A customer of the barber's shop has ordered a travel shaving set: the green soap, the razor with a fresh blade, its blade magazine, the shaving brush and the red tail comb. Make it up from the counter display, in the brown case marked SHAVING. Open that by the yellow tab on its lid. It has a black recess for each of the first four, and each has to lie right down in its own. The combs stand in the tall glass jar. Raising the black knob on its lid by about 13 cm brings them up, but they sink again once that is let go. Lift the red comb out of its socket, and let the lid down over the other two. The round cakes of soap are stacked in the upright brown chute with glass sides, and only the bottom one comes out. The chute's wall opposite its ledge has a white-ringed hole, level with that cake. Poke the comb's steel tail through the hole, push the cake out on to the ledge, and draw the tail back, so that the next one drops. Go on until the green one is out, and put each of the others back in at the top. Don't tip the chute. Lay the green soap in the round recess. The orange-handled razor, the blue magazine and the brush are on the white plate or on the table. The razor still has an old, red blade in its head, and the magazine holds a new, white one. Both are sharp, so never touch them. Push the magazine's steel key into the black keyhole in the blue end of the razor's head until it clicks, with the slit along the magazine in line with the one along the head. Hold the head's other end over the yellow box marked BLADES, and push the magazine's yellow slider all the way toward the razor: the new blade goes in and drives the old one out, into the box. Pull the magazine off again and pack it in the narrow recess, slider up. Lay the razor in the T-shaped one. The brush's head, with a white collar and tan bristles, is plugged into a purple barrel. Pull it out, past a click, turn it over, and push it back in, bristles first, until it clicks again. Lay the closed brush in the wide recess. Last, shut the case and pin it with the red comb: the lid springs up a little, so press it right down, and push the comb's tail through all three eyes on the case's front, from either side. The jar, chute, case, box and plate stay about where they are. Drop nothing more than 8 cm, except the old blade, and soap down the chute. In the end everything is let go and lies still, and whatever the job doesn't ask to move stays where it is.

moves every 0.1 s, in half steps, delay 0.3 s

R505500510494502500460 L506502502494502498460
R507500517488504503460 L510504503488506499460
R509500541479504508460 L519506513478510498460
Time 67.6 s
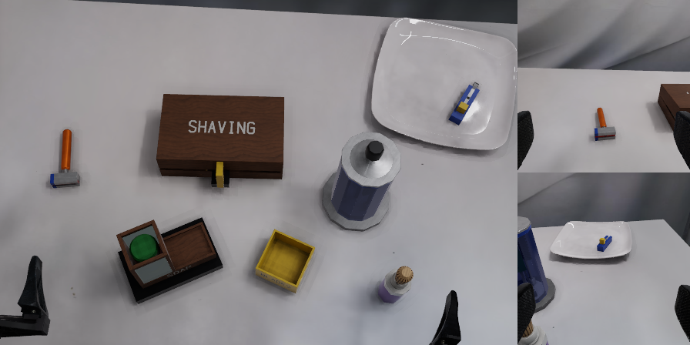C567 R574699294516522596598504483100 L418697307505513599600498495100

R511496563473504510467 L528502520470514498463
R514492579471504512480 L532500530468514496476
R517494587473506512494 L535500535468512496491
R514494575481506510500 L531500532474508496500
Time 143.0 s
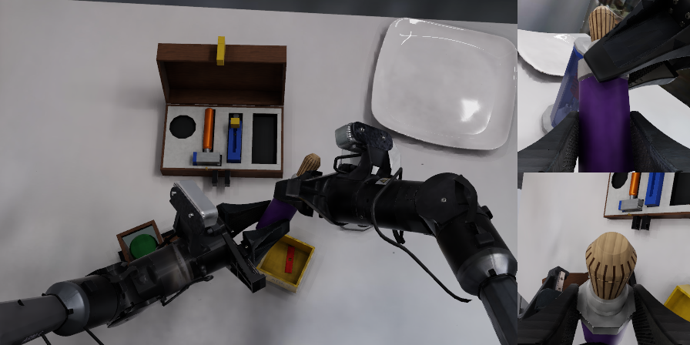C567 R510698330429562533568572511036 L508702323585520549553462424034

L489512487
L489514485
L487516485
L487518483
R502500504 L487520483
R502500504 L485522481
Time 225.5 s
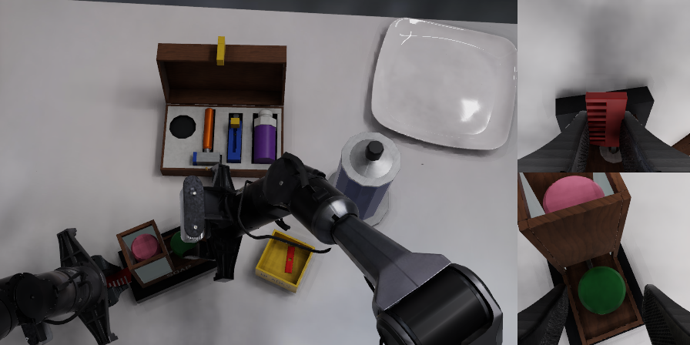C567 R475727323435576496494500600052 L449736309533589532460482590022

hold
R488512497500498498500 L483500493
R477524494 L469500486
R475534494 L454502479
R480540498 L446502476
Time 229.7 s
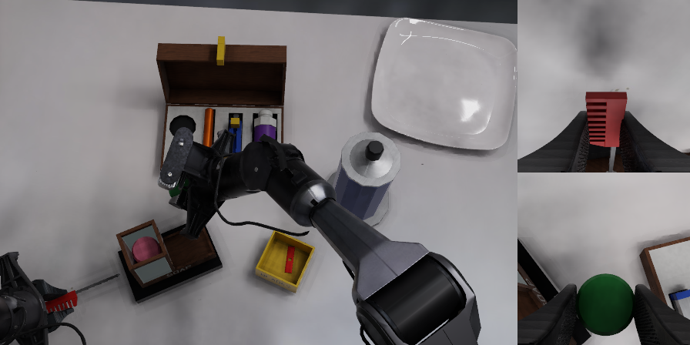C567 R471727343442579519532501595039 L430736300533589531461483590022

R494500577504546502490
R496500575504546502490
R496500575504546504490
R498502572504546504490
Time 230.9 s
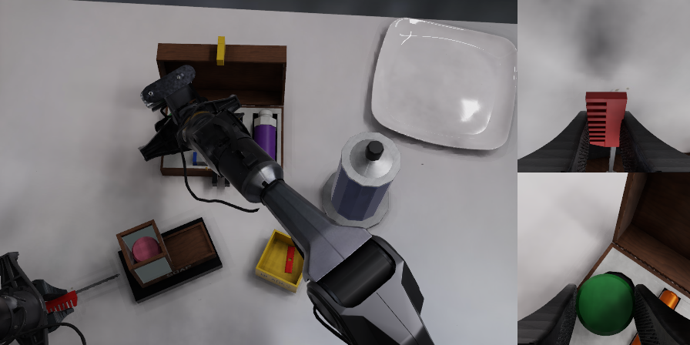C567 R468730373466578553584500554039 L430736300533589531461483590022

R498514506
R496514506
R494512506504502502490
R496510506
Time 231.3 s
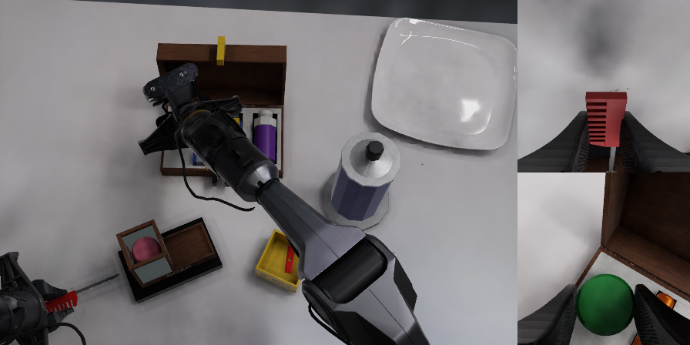C567 R469732375469578554587501549039 L430736300533589531461483590022

R496506506
R496502504
R496500504
R496498504
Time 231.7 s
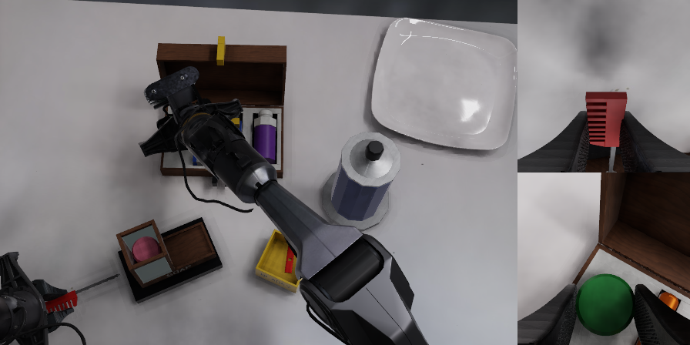C567 R469735375470578555588501548039 L430736300533589531461483590022

R496498504
R496498504
R496498502
hold
hold
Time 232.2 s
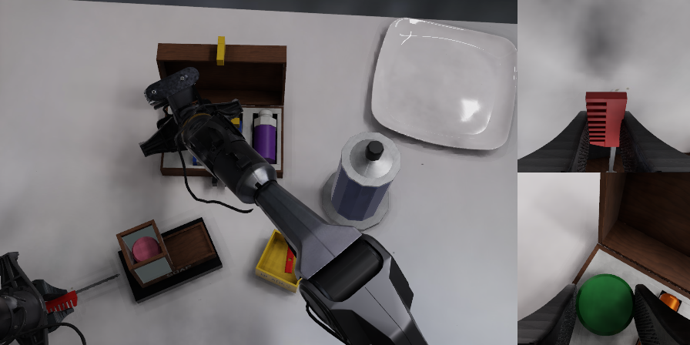C567 R469735376470578555588501548039 L430736300533589531461483590022

hold
hold
hold
hold
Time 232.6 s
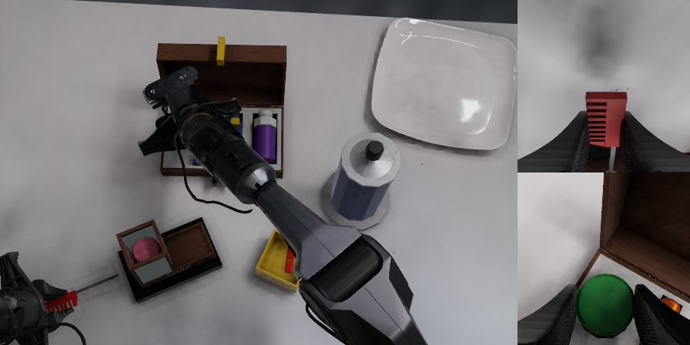C567 R469735376469577556588500548039 L430736300533589531461483590022

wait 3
R502504500
R502510498
R502510500
R500506500
R500502502
R500504502
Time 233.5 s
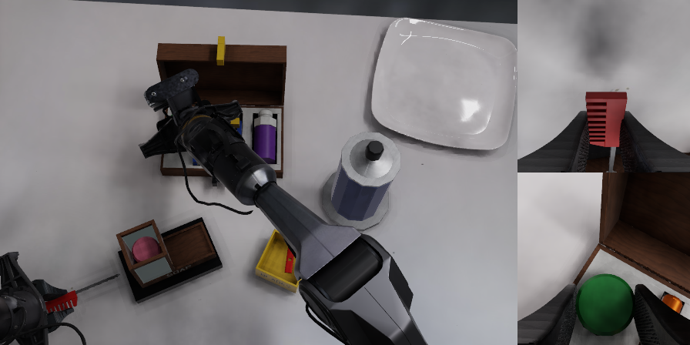C567 R469736376469577556588500548039 L430736300533589531461483590022

R500506500
R500508500
R500508500
R500506500
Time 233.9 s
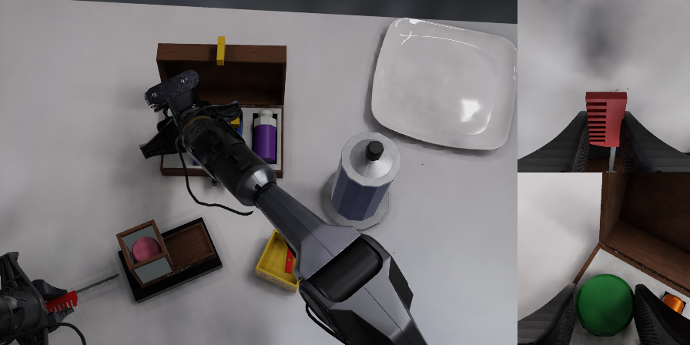C567 R469736376469577556588500548039 L430736300533589531461483590022

R500506500
hold
hold
hold
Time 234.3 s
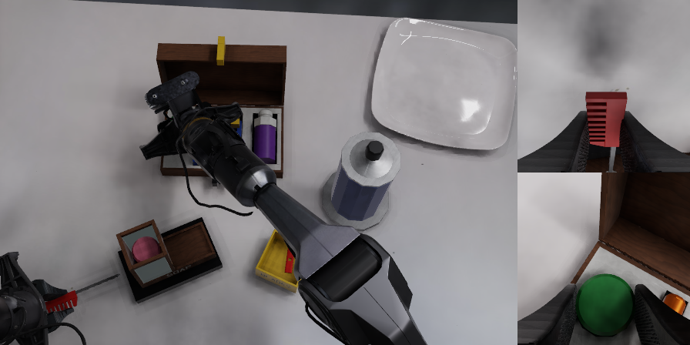C567 R469737376469577556588500548039 L430736300533589531461483590022

hold
R500502500500500500514
R500500500500500500509
R500500500500500500506
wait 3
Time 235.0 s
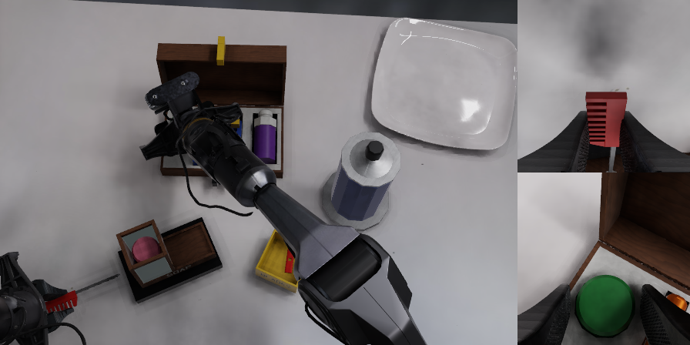C567 R469738376469577556588500548048 L430736300533589531461483590022

hold
R504480494
R507462487
R517436489506510500500
R526416494514520501500
R534410501520530502500
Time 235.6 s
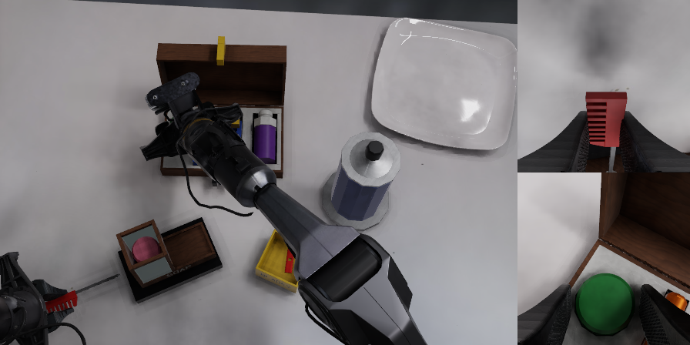C567 R469737375469577556588500548048 L430736300533589531461483590022

R540414505522534504500
R543418507527536506500
R545420507527538506500
R547422508529538506500
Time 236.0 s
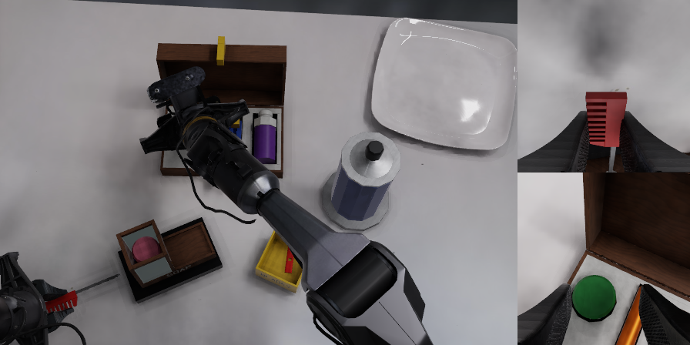C567 R473725374476572565592497538048 L430736300533589531461483590022

R551422510529538506500
R551426516531536508483
R552430522531534508483
R542444527529528506492
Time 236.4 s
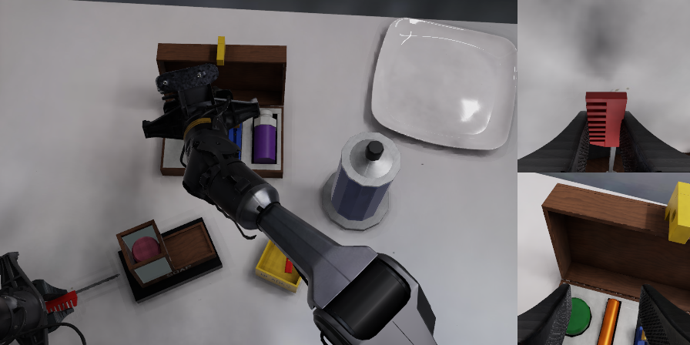C567 R479713375487561578598496519048 L430736300533589531461483590022

R536456527524524504500
R525470518514516503500
R517482511508510501500
R511490507504506500500
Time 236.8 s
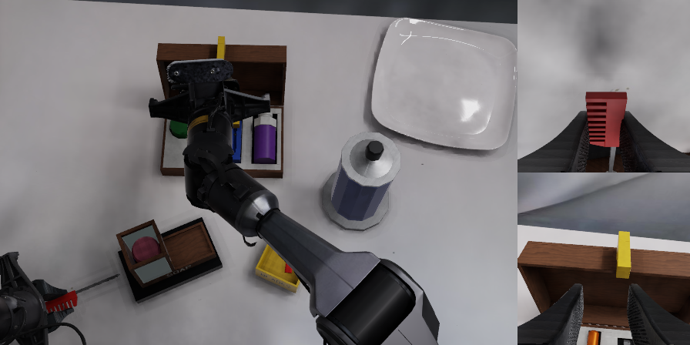C567 R484704379497547588600499504031 L430736300533589531461483590022

R510492505502506498500
R510494505502506498500
R510494505502506498500
R508496503
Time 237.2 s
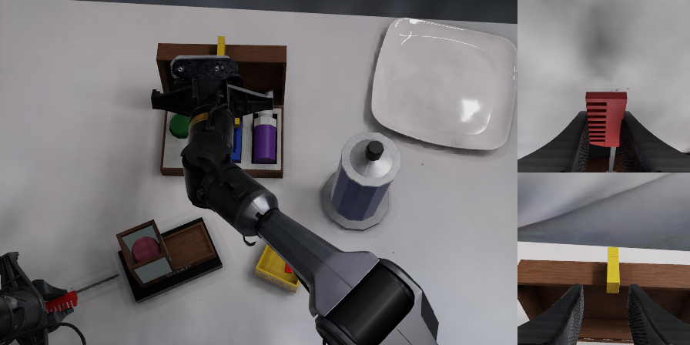C567 R485702380499543590600501500031 L430736300533589531461483590022

R506498502
hold
hold
hold
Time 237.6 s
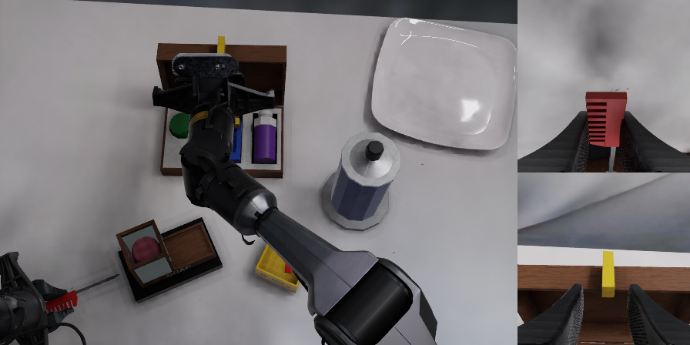C567 R486701381502543590600500498031 L430736300533589531461483590022

hold
R501504514500500500495
R504510528500500500495
R504510524500500500495
R508514527
R504514530
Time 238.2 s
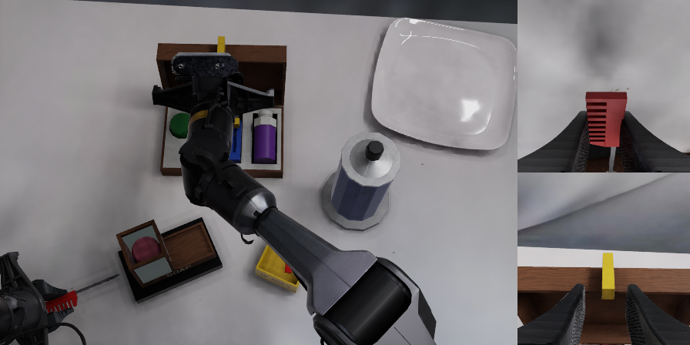C567 R486701382502542591600500498027 L430736300533589531461483590022

R502514530
R504512526
R504510522
R502508520
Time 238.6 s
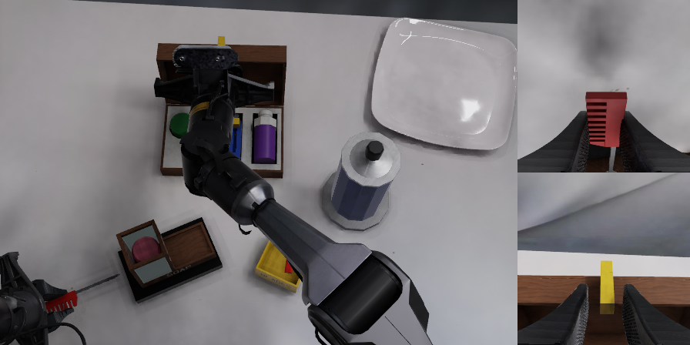C567 R487703386503542591600499497024 L430736300533589531461483590022

R502508520
R502510520
R501508516
R501506512
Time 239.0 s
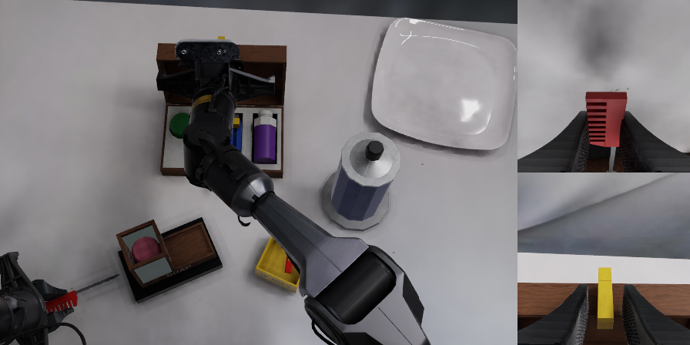C567 R487705389504542591600499496024 L430736300533589531461483590022

R500502506
R500500506
R500500504
R502500504500498502495
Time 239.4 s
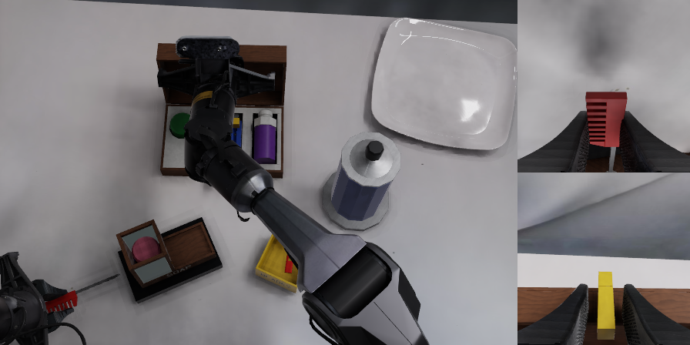C567 R487706391504542591600499496024 L430736300533589531461483590022

R502502504500498502495
R502502502500500500495
R502502500500500500495
R502502500500500500495
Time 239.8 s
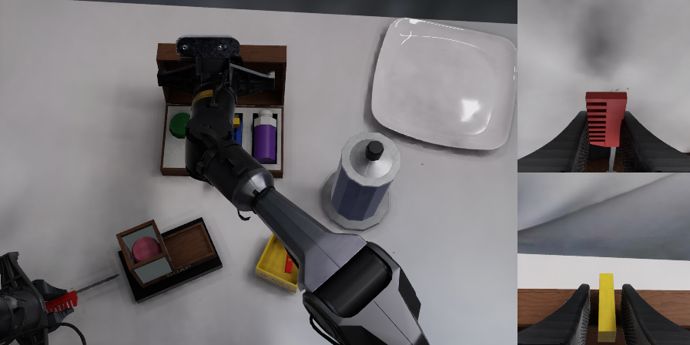C567 R487706391503542591600500497020 L430736300533589531461483590022

R502502500500500500495
R500500500500500500495
R500498500502500500495
R502496500502500500495
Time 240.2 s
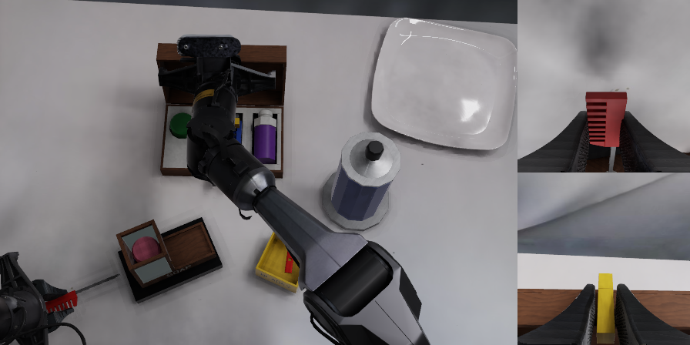C567 R487706391503542591600500497013 L430736300533589531461483590022

R500498500500500500495
R500498500500500500495
R500496500500500498508
hold
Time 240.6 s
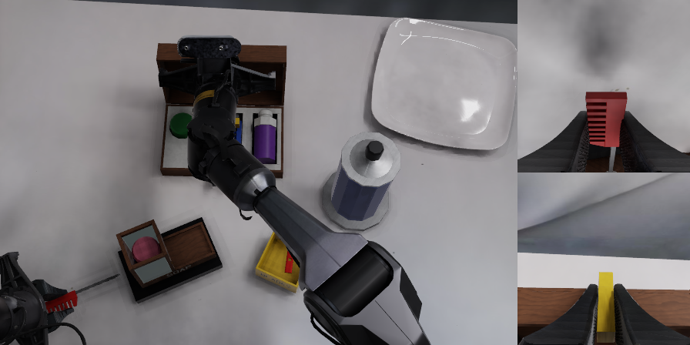C567 R487706391502542591600500498010 L430736300533589531461483590022

hold
hold
hold
hold
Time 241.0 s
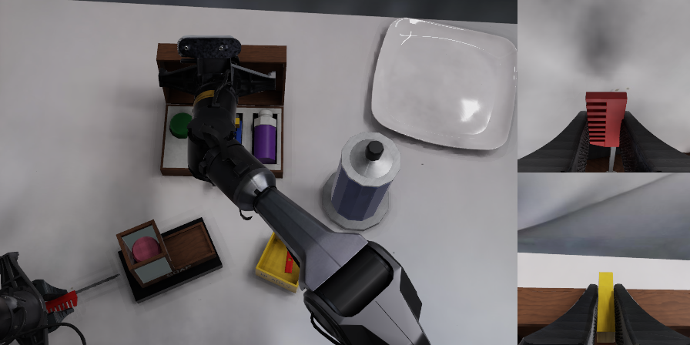C567 R487706391502542591600500498010 L430736300533589531461483590022

hold
hold
R495496488496500500500 L496480506
R492496475492498501500 L493458511498502500490
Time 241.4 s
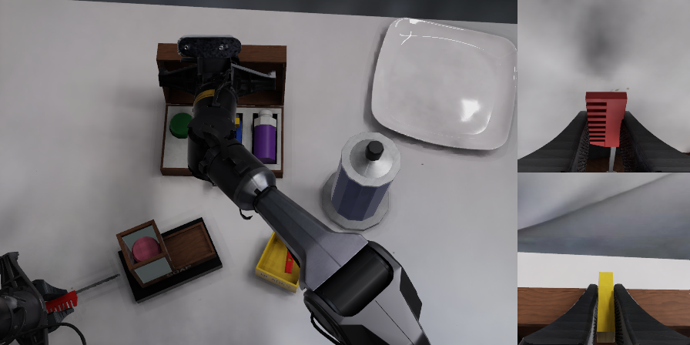C567 R487706391502543590600500498010 L430736300533589531461483590022

R493496466490498501500 L485454537498506502490
R497498462488500501500 L477462560500510504490
R497498460488500501500 L472470576500512506490
R497500458486500501500 L488476581502518504490
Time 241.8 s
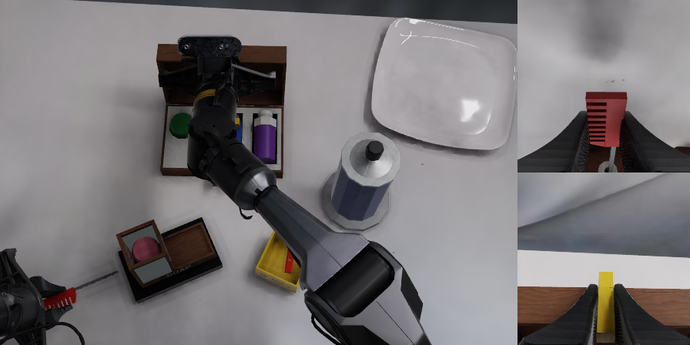C567 R487706390502544590600500498010 L430733302534589531461483591022

R497502456484500501500 L504480582502522502490
R497504456484500501500 L518480583502526502490
R497504464488502501500 L519486561502520502490
R497506464488502501500 L523486558502520500490
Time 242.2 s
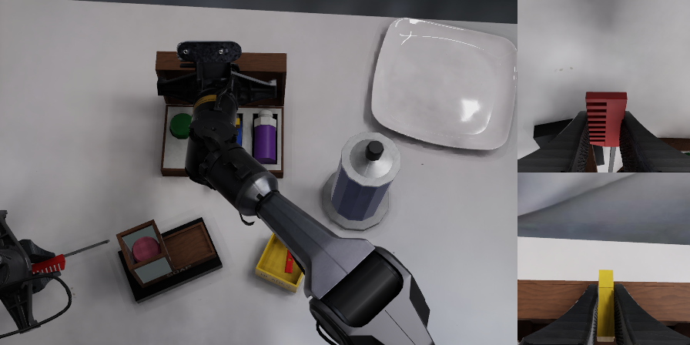C567 R487706385501550587600500498010 L426728314534589530467482593022

R497508458484502501500 L527486564502522500490
R496512452482500501500 L534484576502524500490
R497510460486500501500 L527486558502518500490
R497514458484502501500 L525488558502518502490
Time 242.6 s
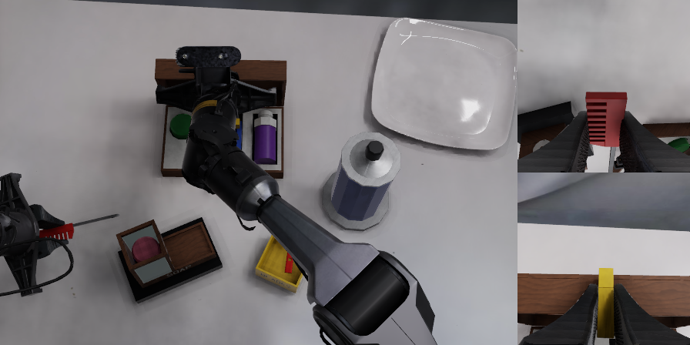C567 R487706381501555583600500498010 L429725325537589527477481595022

R496518454482502501500 L527488566502522502490
R496522448480502502500 L530484578504524502490
R495520458484502501500 L522490556504518502490
R496528450480502502500 L522490550502518502490
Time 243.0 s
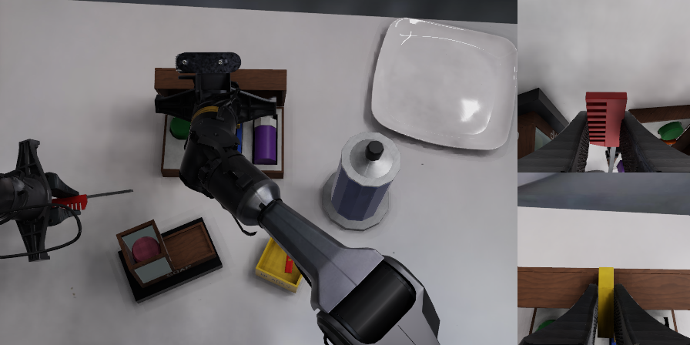C567 R487707376501561579600500498010 L434723336541588524487480597022

R495538440476500502500 L524492554502520502490
R495550430470500500500 L519492541502516502490
R494558428468502500500 L512496521502510502490
R495566432468502500500 L504500506500506502490
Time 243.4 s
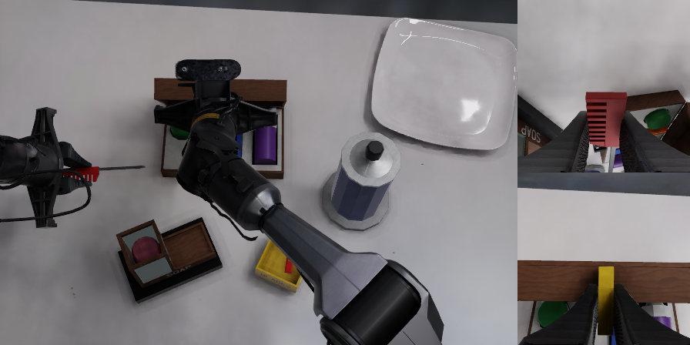C567 R487709371501567574600500499010 L437721346543588522496478597022

R495574434468502500500 L502502504
R497580438470502500500 L502502504
R498586442470502500500 L502502504
R498590448472502498500 L502500504
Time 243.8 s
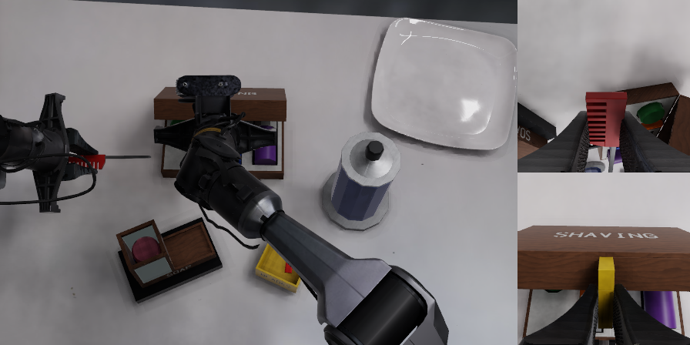C567 R487713363501576565600500499010 L439720349544587520500478597022

R499592456474502498500
R499592464478502500500
R500592470480502500500
R498584476482502499500
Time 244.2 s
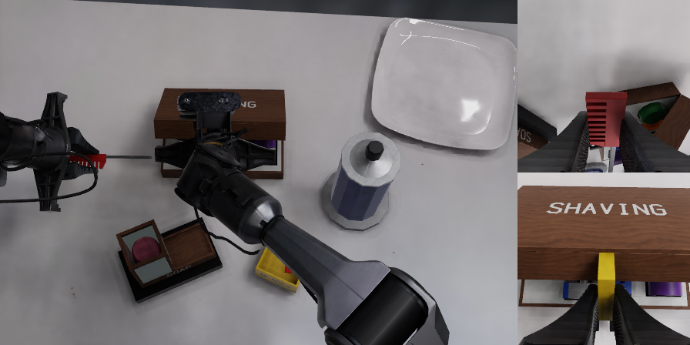C567 R486720356500583556600501499010 L439721350544588520501477597022

R499576482486502499500
R499560490490500501500
R500544494494500500500
R500530496496500500522
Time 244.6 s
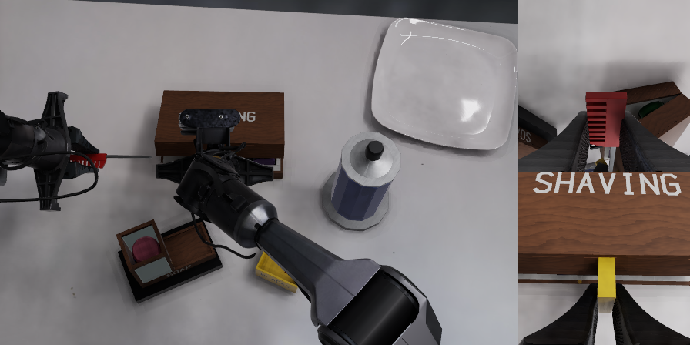C567 R486729352501588548600500498010 L439721350544588520502477597022

R502526498496500500522
R504516498498502500512
R504508498
R504492498
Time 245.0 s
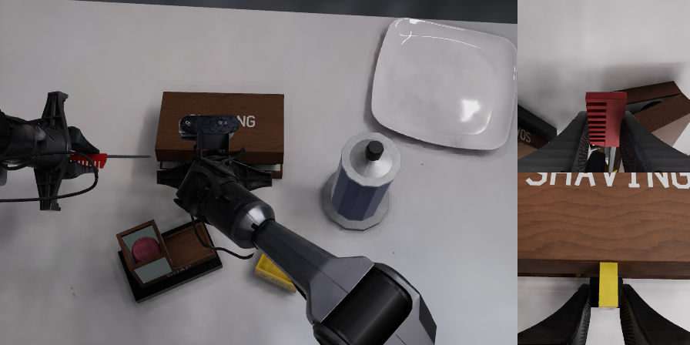C567 R485733351501589546600500498025 L439721350544588520502477597022

R506482496
R506474496
R504474498
R504476498
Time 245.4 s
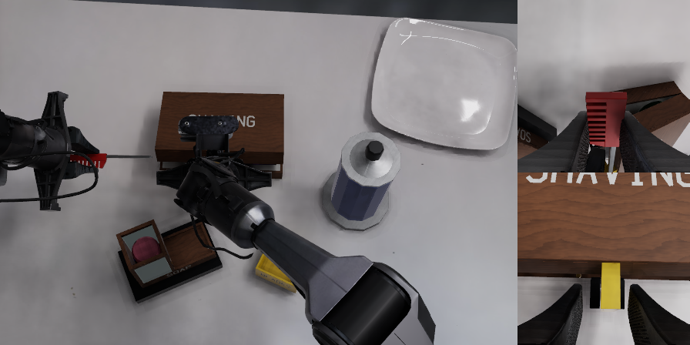C567 R485733351501589546600500499032 L439721350544588520502477597022

R504478498
R504478498
R504476498
R504476498
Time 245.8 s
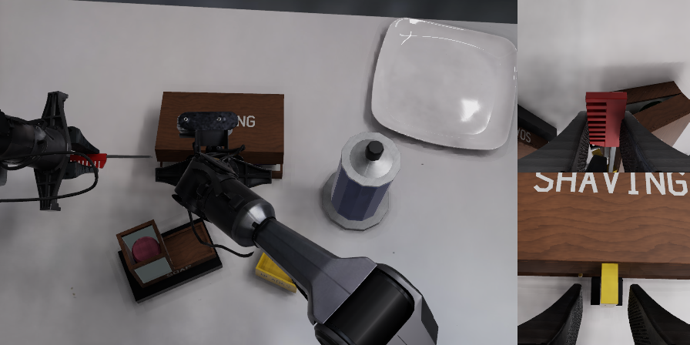C567 R485730351501589546600499498032 L439721350544588520502477597022

R506482498
R506488498
R506494498
R504494498
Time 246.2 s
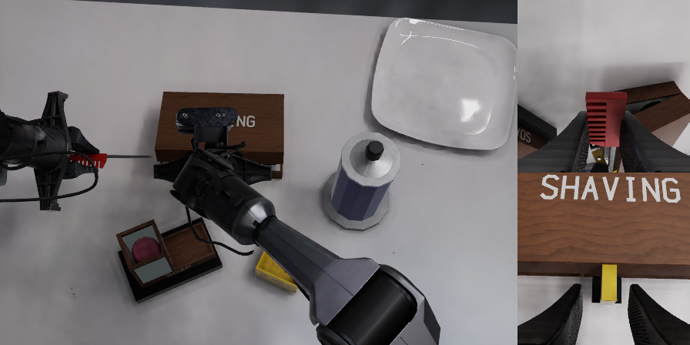C567 R485727351501589546600499498032 L439721350544588520502477597022

R504494498
R504494498
R504496500
hold
hold
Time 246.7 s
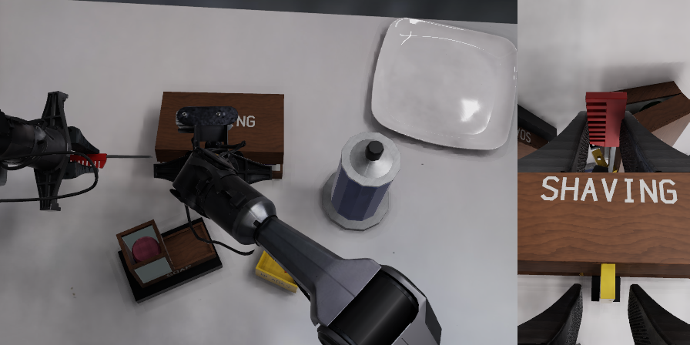C567 R485726351501589546600499498032 L439721350544588520502477597022

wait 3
R500480500500498500500
R500460500
R509462507496484500500
R515476515494470498500
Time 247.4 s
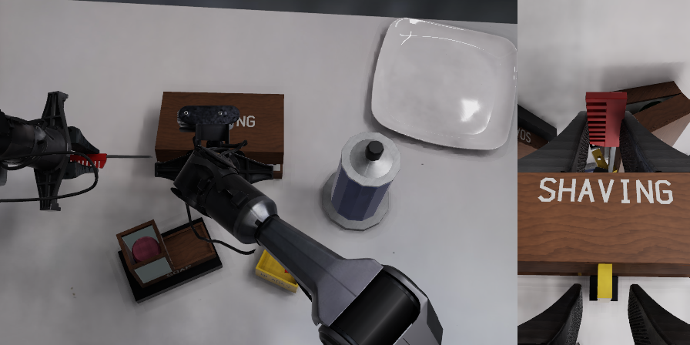C567 R486726351502589545600499497032 L439721350544588520502477597022

R521494518492458497500
R520502523494454496500
R518504523494452496500 L522512496
R518506521494450496500 L544522493496500500490
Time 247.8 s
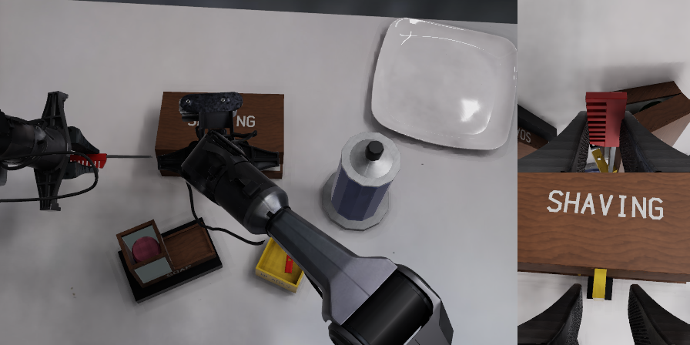C567 R488720352498590543600500506032 L439721350544588520502477597022

R515504519494454496500 L564534491
R511502517496460498500 L574542492494496498490
R509504515496466498500 L572542494494496498490
R509514511494468496500 L562550501496494498490
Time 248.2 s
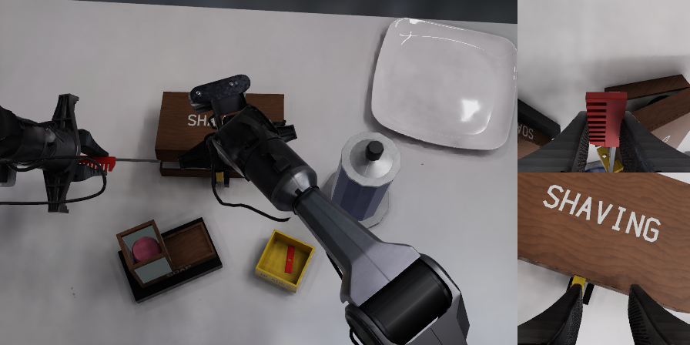C567 R492720356489592536595499531032 L444722349544588517505479598022

R509520509492470497500 L551558506498494498490
R506520506494478496500 L531546508500492498490
R502528502496488498500 L513544509500494498490
R498536500498494500500 L503542508
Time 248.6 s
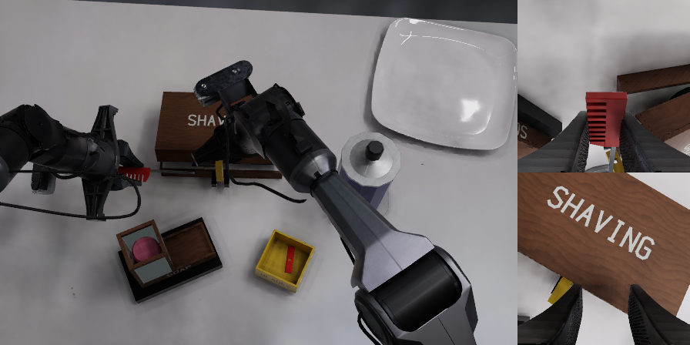C567 R494719359483593532587499548032 L455729348544589514506482598022

R496532500 L500532506
R498538500 L498532504
R498542502 L498532502
R498538502 L498528500
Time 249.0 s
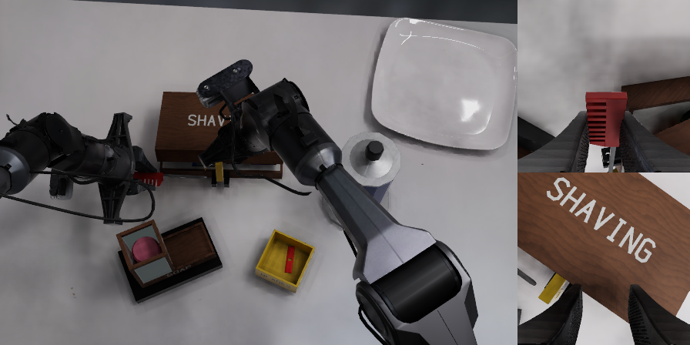C567 R495721359481594529584500554032 L458736349544589514505482598022

R498538502 L496518500
R498536500 L496510502
R498534500 L496506502
R500534500 L496504500
